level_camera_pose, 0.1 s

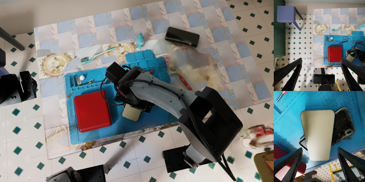R -6 757 195, 2 100 1, 94 -1 -35, 91. L -324 496 168, -9 90 43, 97 -1 23, 98. Camera 798, 0 95 31, 100 0 0
R498689299502600501594499465091 L419624292491590543597499523098

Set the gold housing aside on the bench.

R498693300501600500594499465090
